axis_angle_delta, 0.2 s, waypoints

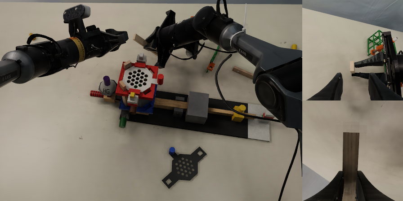R 492 14 69, 31 61 -73, -95 21 -22, 17. L 460 95 144, 63 -63 -46, -33 -75 57, 32. Camera -4 23 705, 44 -2 -90, -1 -100 1

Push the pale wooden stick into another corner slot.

right position: 0.6 0.3 0.9; rotation: 0.68 -0.33 -0.66 1.6; gripper: 0.0
left rotation: -0.03 -0.40 0.92 0.1; gripper: 3.2
